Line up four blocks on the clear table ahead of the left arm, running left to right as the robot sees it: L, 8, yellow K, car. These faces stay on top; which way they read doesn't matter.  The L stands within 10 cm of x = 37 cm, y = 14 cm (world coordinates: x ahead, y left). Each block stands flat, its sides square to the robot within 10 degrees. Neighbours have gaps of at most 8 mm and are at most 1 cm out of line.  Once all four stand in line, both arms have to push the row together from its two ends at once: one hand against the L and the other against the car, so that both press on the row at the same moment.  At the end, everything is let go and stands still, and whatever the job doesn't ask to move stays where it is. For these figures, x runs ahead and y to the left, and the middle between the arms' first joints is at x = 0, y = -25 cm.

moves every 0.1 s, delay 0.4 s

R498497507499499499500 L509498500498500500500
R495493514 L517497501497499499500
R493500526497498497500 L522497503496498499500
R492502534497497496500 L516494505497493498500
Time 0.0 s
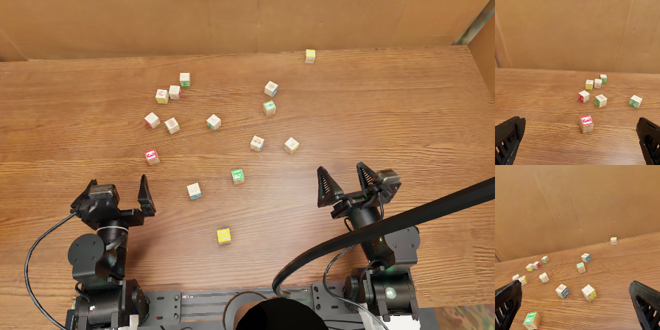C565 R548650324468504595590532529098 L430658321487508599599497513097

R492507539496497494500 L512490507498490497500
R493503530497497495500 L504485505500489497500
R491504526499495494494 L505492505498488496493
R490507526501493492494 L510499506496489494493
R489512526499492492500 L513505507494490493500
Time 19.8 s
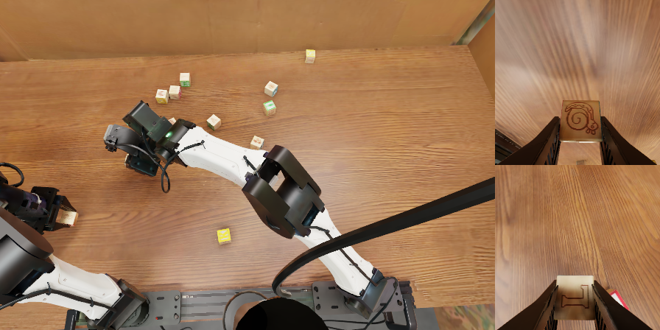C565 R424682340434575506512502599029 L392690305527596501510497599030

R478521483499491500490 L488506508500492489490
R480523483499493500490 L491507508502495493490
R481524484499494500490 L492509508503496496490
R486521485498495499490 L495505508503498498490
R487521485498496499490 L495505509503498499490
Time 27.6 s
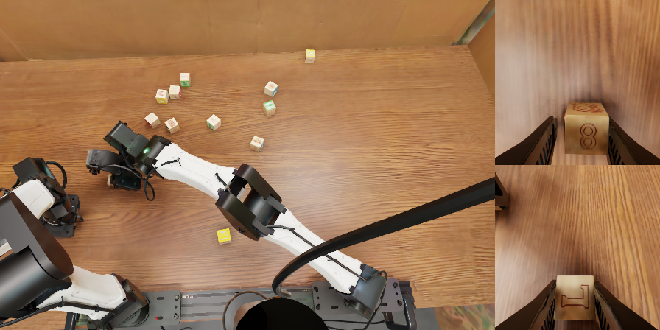C565 R409699333434574493493503600044 L383702304468594493491504600034

R497492502
R499481503501500502529 L500491501
R502471503501500501529 L499483501
R511451505501500502514 L502471508
R517431509502500503500 L504463517503500502490
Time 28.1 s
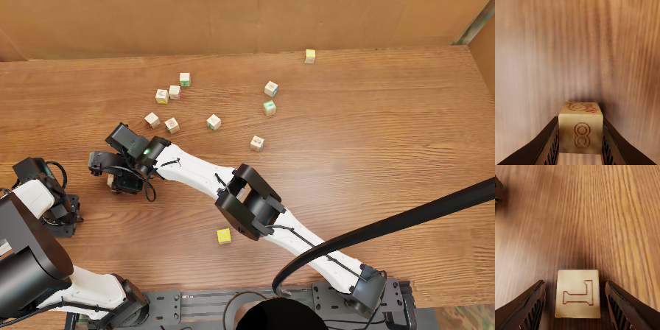C565 R409700333434575493493504600056 L383702304468594493491504600030

R529431512502501504500 L507464523504499503490
R535434517503502506500 L509470522504498503490
R540448516503502505500 L510475520503497503490
R532465510501501503500 L506481514503497503490
R533476506500501502500 L507483516504496503490
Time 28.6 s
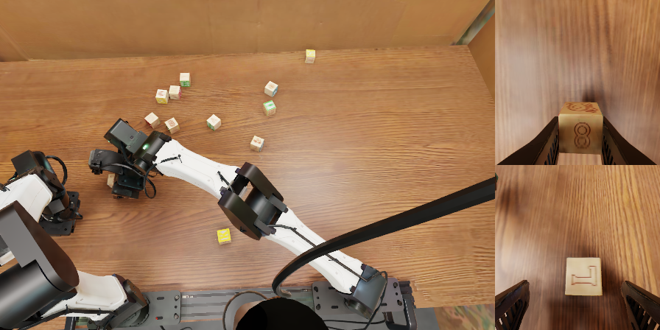C565 R413695332438578491494506600084 L387695304470595491493507600030

R536480505500501502500 L512485517503497503490
R542478506501501502500 L516485520502497502490
R533472508502501503500 L511487517502497502490
R534471509502502503500 L509490516502496502490
R536475507502502503500 L511494515501496502490
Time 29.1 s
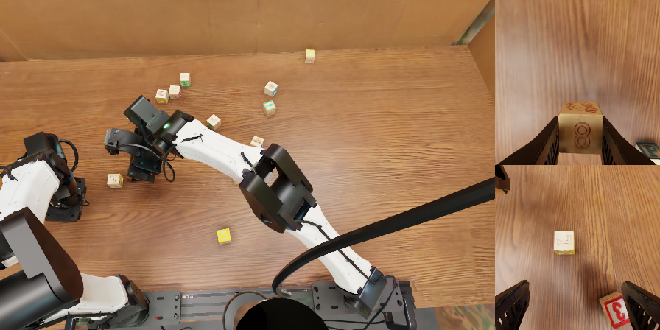C565 R427684338437577494497505600084 L393689310469595493494506600030

R542479507501503502500 L515496516501497502490
R534480507501502503500 L510499513500497501490
R534479507502502503500 L509500511499496501490
R537480505502502502500 L510501512499496501490
R543480506501502502500 L513500514499497501490
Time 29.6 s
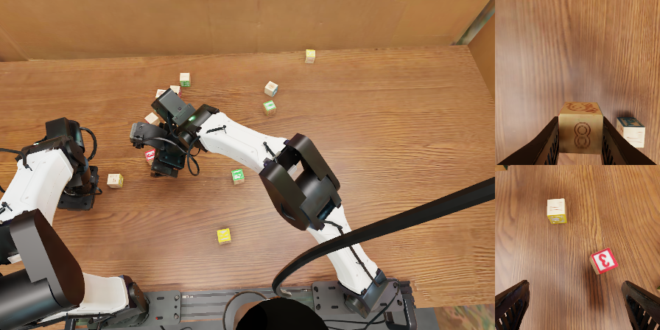C565 R442683342439579497502506600084 L400685316468595495494503600030

R534480506502502503500 L508501511499497501490
R535481506502502502500 L507501511500497501490
R537483503501502502500 L508501511
R542484504501502501500 L511501513
R534484503 L507502511
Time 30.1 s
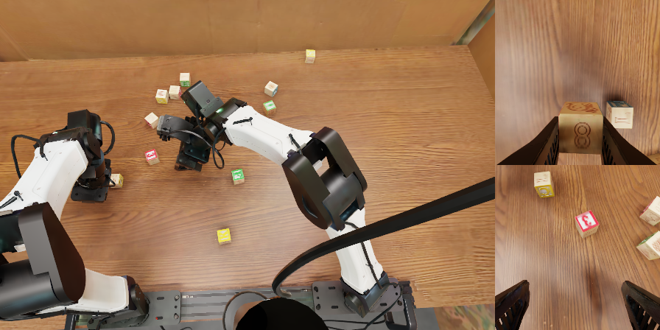C565 R457682347440580500507506600084 L406685320468595495493503600030

R534484502501502501495 L507502511499498501490
R537485501501502501495 L509503511498498501490
R537486500500503501500 L510503512
R540486504501504501500 L510504512
R542487503501504500500 L510505513
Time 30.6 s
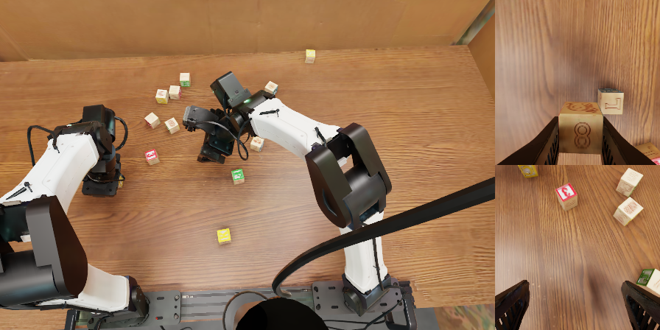C565 R471681352442581503512505599083 L411685323468595496493502600030

R530488499 L506504510
R528489500501503500500 L506505510
R529490499501504500500 L507506510
R533492500500506499500 L508507511
R534492502500507498500 L508508511
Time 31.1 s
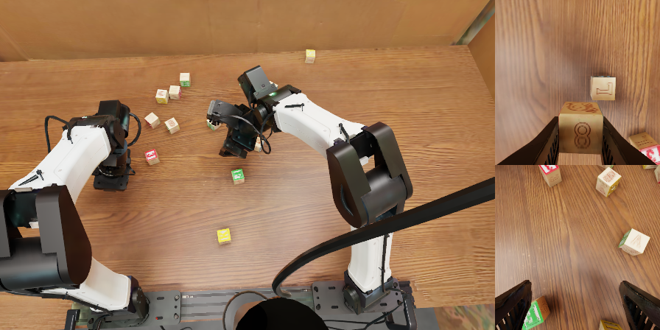C565 R485680356444583506519506598080 L416686327468595495493503600030

R530494501501507498500 L506509511
R527496500501507497500 L505510511
R525497500501507497500 L503511510
R523496502502508496500 L502512510
R522497502502508496500 L501513510
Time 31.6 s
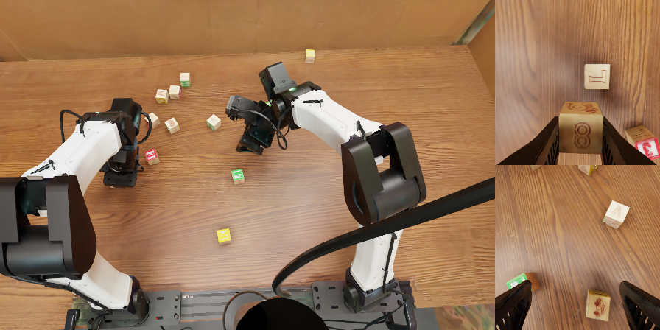C565 R496681358447584508526507596080 L420688330468595495493503600030

R521498502502509496500 L499514510
R519500503501510497500 L498515507
R518501503501510497500 L496516505
R514498501501508498500 L496513502
R512501500501507498500 L495514499497499502490
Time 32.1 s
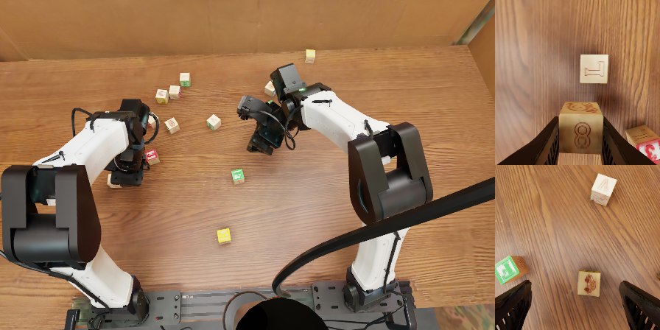C565 R503684360452587511533506594080 L422692331468594494492504600030

R510502500501506499500 L494515498497499502490
R510504499500506499500 L494516497497499502490
R509502498500505499500 L494515494495499501490
R509504498499505499500 L494515493495499501490
R508506498499504499500 L493516494495499501490
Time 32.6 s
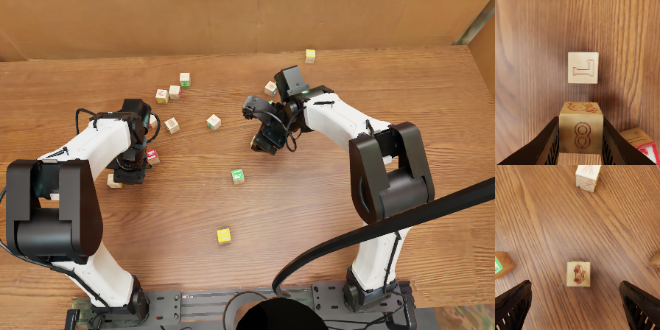C565 R507686362456588515539504592080 L422694334468595496492501600030

R507509498499504499500 L492517494496500501490
R507511497499504499500 L493517494495500501490
R507511495498504499500 L493515493495500501490
R507510494497504499500 L493513493495500501490
R507508494497503499500 L493511493495500501490
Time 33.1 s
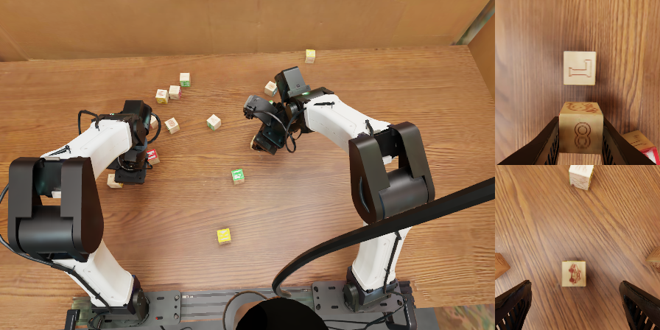C565 R507687363456588518541502591080 L421696335467594497492500600030

R506508495497503499500 L493511493495500501490
R506508495498503499500 L493511494495499501490
R506507495498503499500 L493510494495499501490
R506505496498502500500 L494508495496499501490
R504501498 L496504497
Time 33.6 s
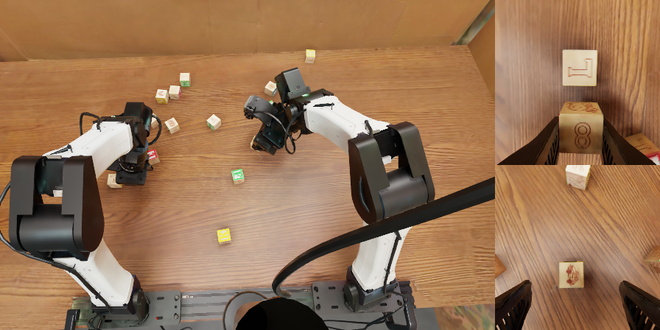C565 R507687363457588519542501591080 L422697335467594497492500600030

R502499500 L498502498
L499501498
hold
hold
hold
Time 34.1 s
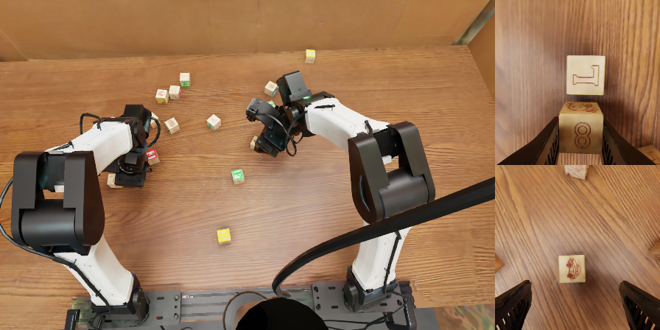C565 R509690362458589518544503590080 L420699334467594494492504600030

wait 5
L499502502
L497504503
L497505503
L497505504
L497505505
L498504504
L499503502
L500501502
L500500502
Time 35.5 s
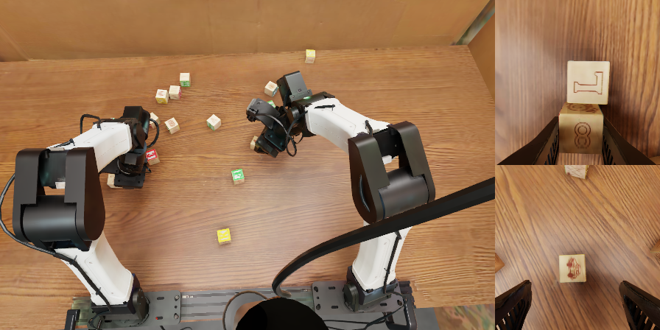C565 R509690362458589517544503590080 L419701333467594492491505599030

L500500502
L500500503
hold
hold
hold
L500500501500501500527
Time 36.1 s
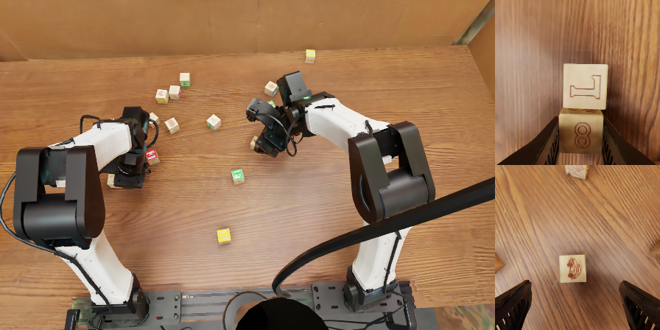C565 R509690362458589517544504590080 L418702334467594492491505600030

L500500501500500500527
L500500501500500500521
hold
hold
hold
L501487502501500500528
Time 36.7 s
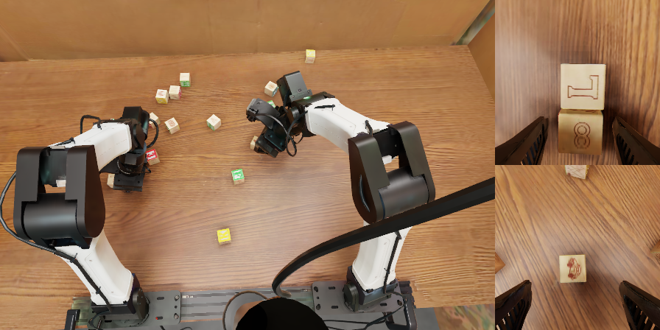C565 R509690362458589517544504590080 L418703334467594493492505600055

L502475503501500500528
L510456503502500500514
L517439507505501500500
L527443503509502500500
L537456499511504500500
L540469488508505500500
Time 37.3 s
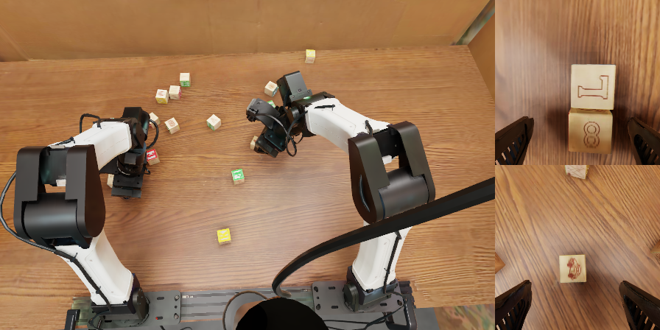C565 R509690362458589517544504590080 L418701332467593488492510599082

L529480487505502500500
L528487481503504500500
L531491477503506500500
L538490472503509500500
L528490479503506499500
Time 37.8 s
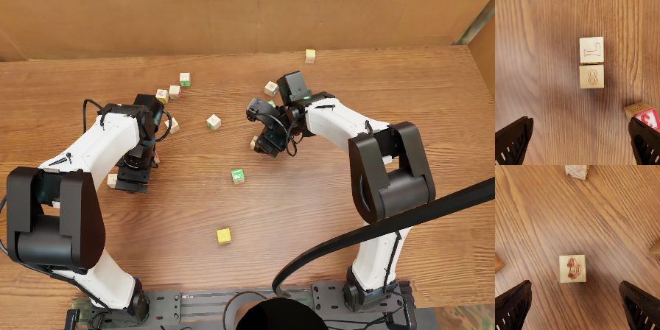C565 R509689362457589518544503590080 L429685330465594494498506600083

L527491479503507499500
L530494475503510500500
L537494470503513500500
L525493479503508500500
L523494479503509500500
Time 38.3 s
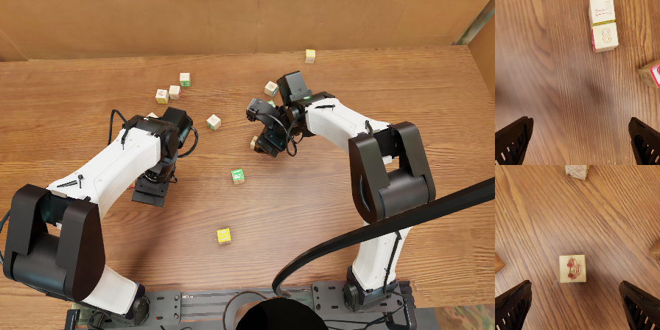C565 R509689362457589518544503590080 L440684323464593499509505599083

L526495476503512500500
L527495476502513500500
L528494476503515500496
L529495475503518500500
L530496474502521500500
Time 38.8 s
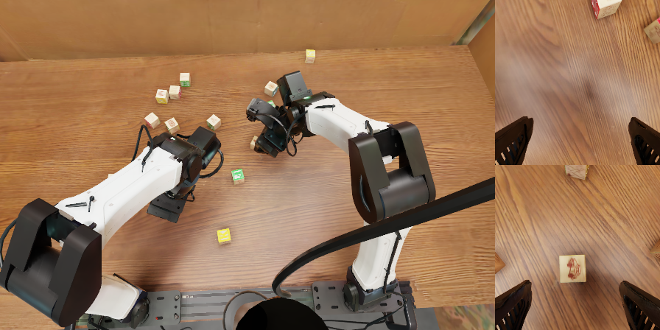C565 R509689362457589518544503590080 L452683316464593506526504596083

L527496476502521500500
L524497480503522500500
L522498482503524500500
L520498484503525500500
L518499485502526500500
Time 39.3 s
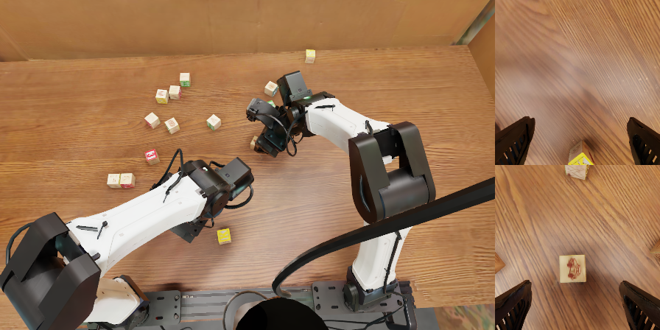C565 R509689362457589518544503590080 L465683307466593516550504587080

L516499487502526500500
L514499488502527501500
L513500489502527501500
L513500490502528501500
L512501490501528501500
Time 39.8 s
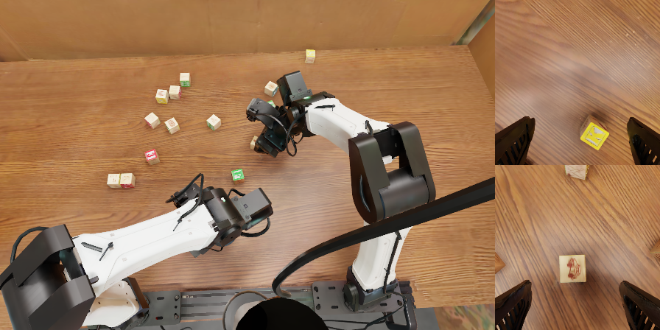C565 R509689362457589518544503590080 L474685301471592527574503568080

L511502490501527502500
L507501492501520502500
L506502493501516501500
L506502494502513500500
L506503494502513500500
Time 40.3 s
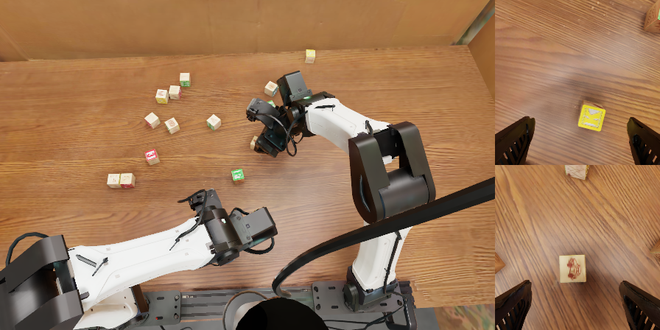C565 R509689362457589518544503590080 L480687298481592536591503541080

L504500495501509500500
L503501496501507499500
L503502496501506499500
L502505496501505499500
L502504496501505500500
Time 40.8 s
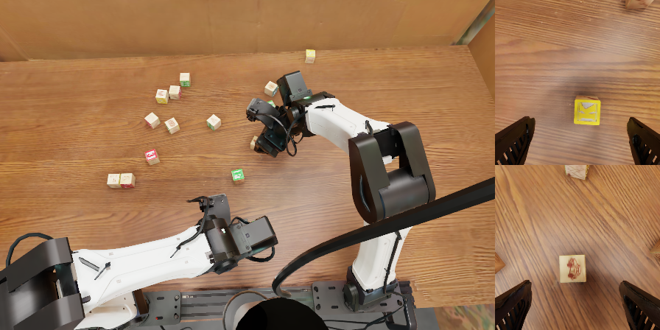C565 R509689362457589518544503590080 L483690297486591539597505524080

L501502496500504500500
L501501496500504500500
L501501496500503500500
L500501496
L500500495
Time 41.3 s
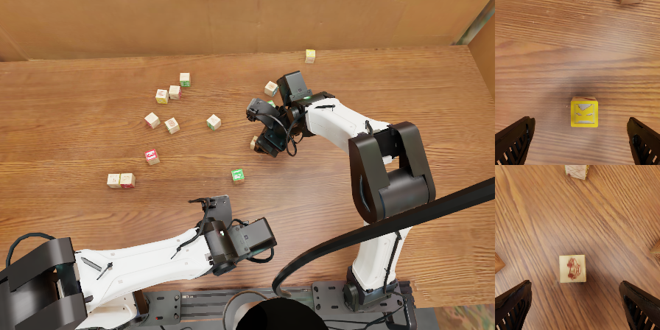C565 R509689362457589518544503590080 L483691297488591540598504520080

L501500496
L501499498
L501498499
L501498499
L502498500
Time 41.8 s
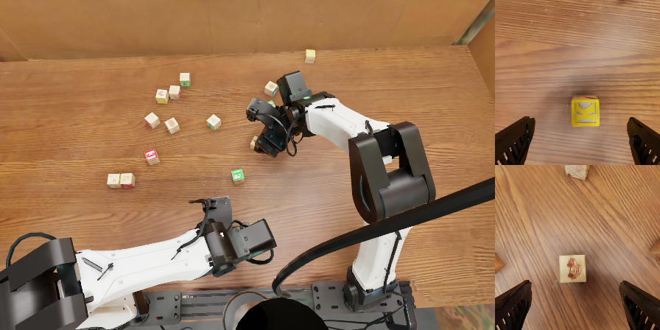C565 R509689362457589518544503590080 L483692297488591540598505518080

hold
hold
hold
L501505501
L502510501500498500500
L500515501
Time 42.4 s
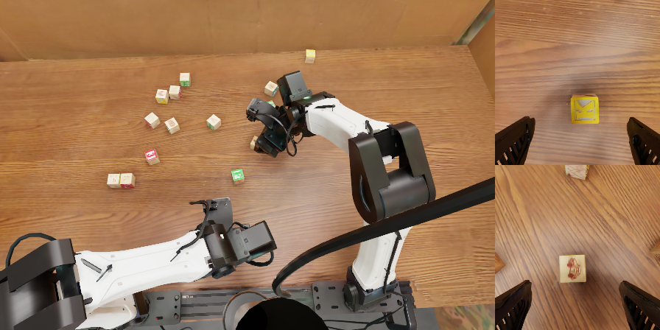C565 R509689362457589518544503590080 L483692296489591540598504517080

L498519501499497502500
L496520500499497503500
L495517500499497503500
L495515501499497503500
L495514502499497503500
L494515502499497503500
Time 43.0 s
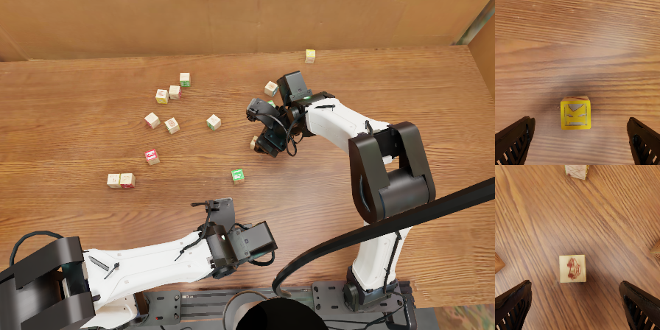C565 R509689362457589518544503590080 L486695297492591541598501518080

L494515502499497503500
L493513502499497503500
L493510502499497503500
L494508501499498503500
L494507501499498503500
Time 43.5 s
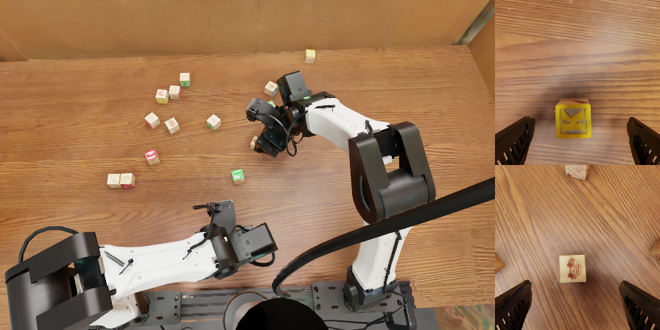C565 R509689362457589518544503590080 L486698297492591541598501518080

L494507501499498503500
L494507501499498503500
L495505501499498503500
L497503502
L498501502
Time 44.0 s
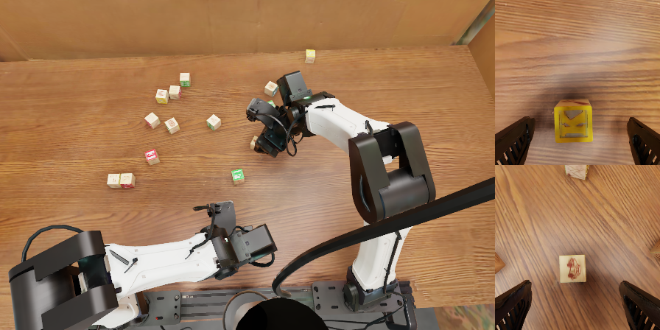C565 R509689362457589518544503590080 L486700297492591541598501518080

hold
L500498501
hold
L501498501
L501499501
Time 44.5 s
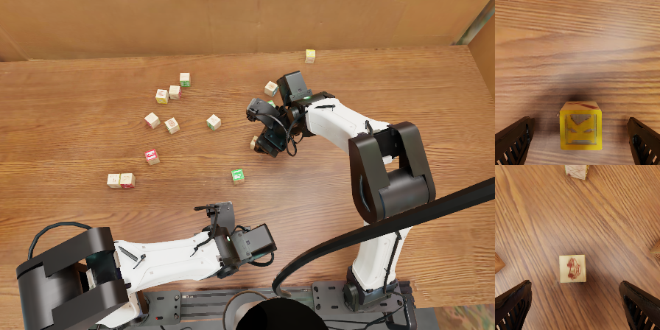C565 R509689362457589518544503590080 L484702297488591540598504519080

L502499501
L502499501
L502499500
L502499501
L502499501501500499460
L502499501500500499460
L501499500500500500460
L501499500500500500460
L502499500500500499470
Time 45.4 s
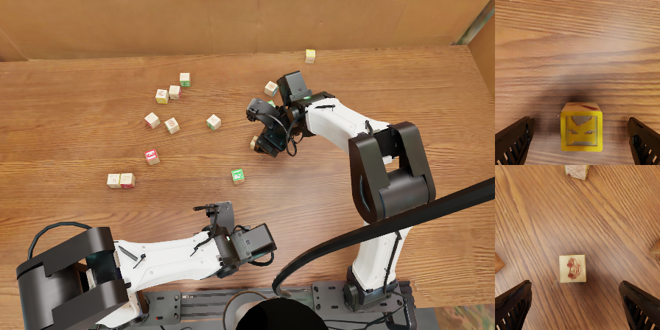C565 R509689362457589518544503590080 L484702297488591540598504520069

L501499500500500499471
L501500500500500500471
L501489500
L502478501
L499467507501496498490
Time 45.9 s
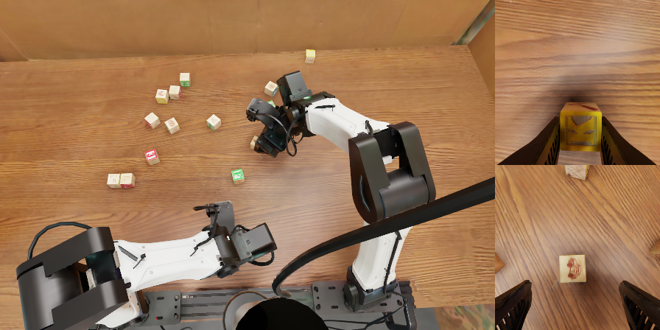C565 R509689362457589518544503590080 L484701298488591540598504520030

L497458514502493495490
L498466514502493494490
L490474518502489495490
L480480520501485497490
L481483518501486497490
L481484520502485496490
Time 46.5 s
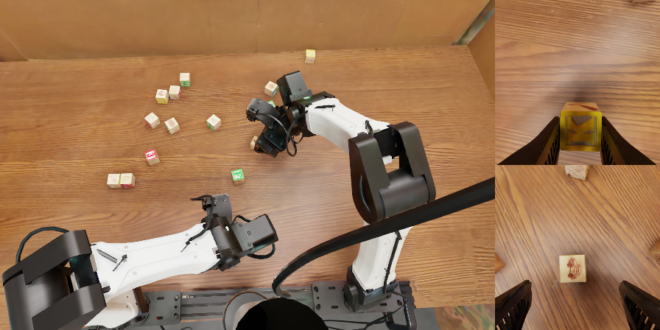C565 R509689362457589518544503590080 L482692299484591538597507524030

L476487522502483496490
L478489519502485497490
L477491519502485497490
L475492522503484497490
L478493519502486498490
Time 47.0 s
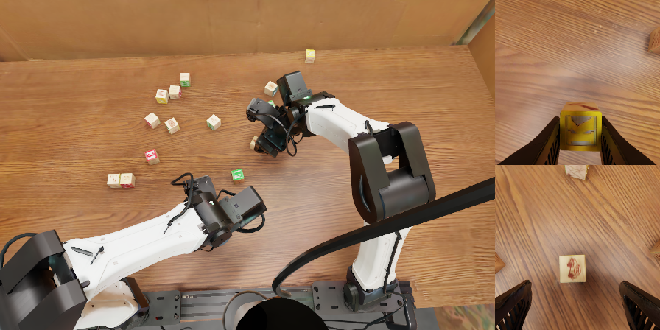C565 R509689362457589518544503590080 L473686307477591535590507543030

L476495520502485498490
L473496522502483499490
L476499519501485499490
L475501519500485500490
L472502521500483500490
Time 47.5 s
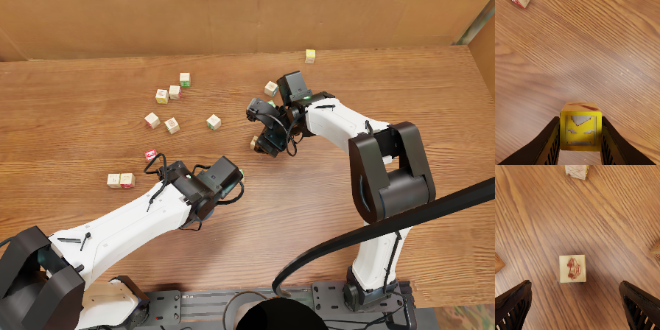C565 R509689362457589518544503590080 L462684315471591530578505563030

L477502517500486500490
L478504516500485500490
L477504517501482500490
L473506518501477500490
L474508517501476500490
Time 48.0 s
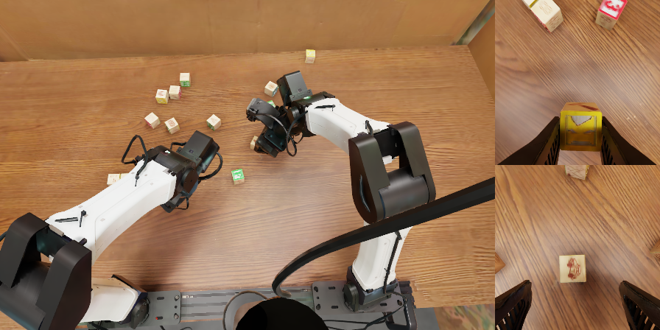C565 R509689362457589518544503590080 L450684323465591522560504580030

L477509514501475500490
L479509512501475500490
L482509509501474500490
L484509508502474500490
L486510507502475500490
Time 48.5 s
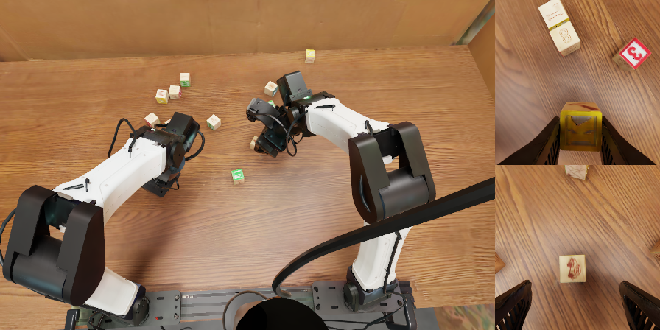C565 R509689362457589518544503590080 L440687330460591511536504593030

L488511505502477500490
L489512504502483500490
L491512503501489500490
R498506500500499500500 L491513503501494499490
R495512501500497500500 L492513503501497499490
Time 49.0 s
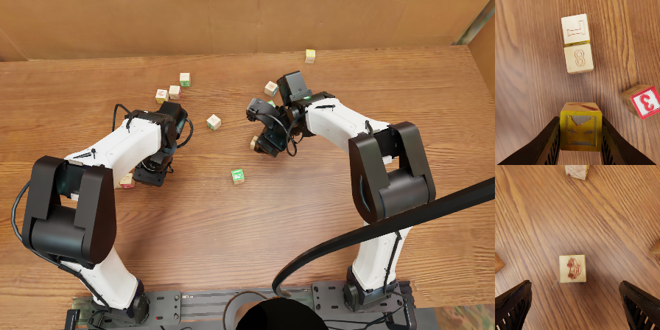C565 R509689362457589518544503590080 L433691334458591498505505600030

R494517502500497499500 L493514502
R493523500499496499500 L495515497
R494527498497496499500 L496515494496501500490
R495528497496497499500 L497514491496501500490
R495525496496497499500 L497514491496502500490
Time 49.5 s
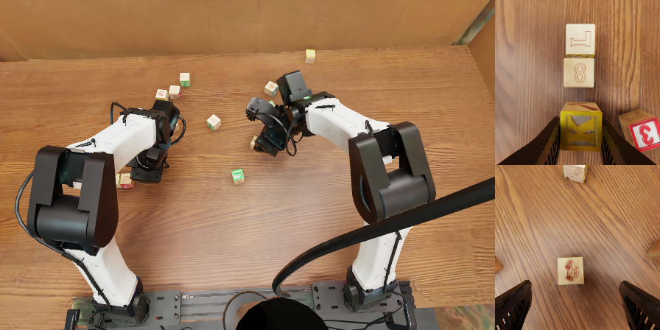C565 R509689363457588519544502590080 L429694336458591495491502600030

R494523496497497499500 L496515491496502500490
R493523496497497499500 L496515490496502500490
R493524496497497499500 L496516490495502500490
R493524494497497499500 L496514490495502500490
R494521494497497499500 L497512490496502500490
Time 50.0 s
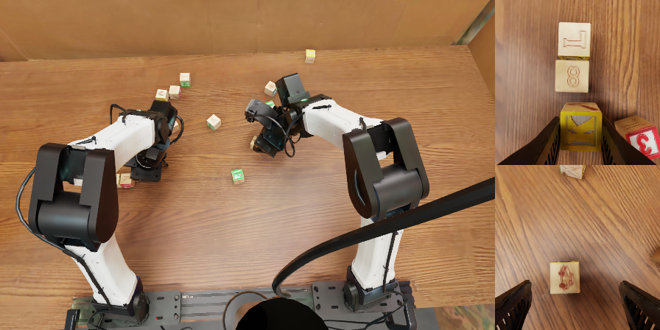C565 R508693365457588519543501590080 L428697337458591496490500600030

R494518492496498499500 L498510490496502500490
R495518491496498499500 L498509490496502500490
R495518491496498499500 L499508491496502500490
R495518492496498499500 L499508491496502500490
R496515492496498499500 L499507493497501500490
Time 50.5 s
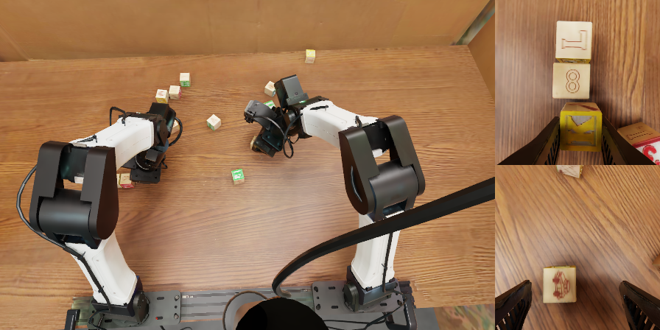C565 R508695366456588520542500591080 L427699337458591495490501599030

R498509496 L499505496
R499503498 L500503498
hold
hold
hold
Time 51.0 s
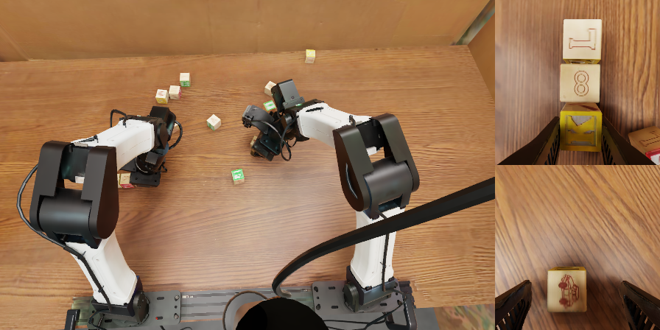C565 R507699364457589517541503591080 L426701335458591493491504600030

R500500500500500500460 L501500500500500500527
R500500500500500500460 L500500500500500500527
R500500500500500500460 L500500500500500500522
R500500500500500500460
R500500500500500500471
R500500500500500500472
